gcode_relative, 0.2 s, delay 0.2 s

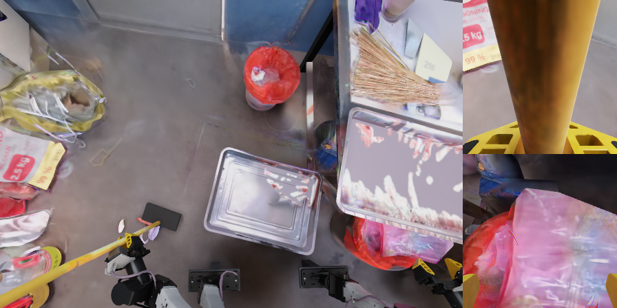R 105 -512 413, 84 -2 -54, -2 -100 1, 94. L 192 542 343, 83 51 -24, 55 -83 12, 22. Camera 306 201 1170, 22 -5 -97, -1 -100 5

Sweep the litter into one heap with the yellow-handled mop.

T2 G91 G1 X1.5 Y0.1 Z2.1 A0.2 B-0.1 C0.1 S0.0
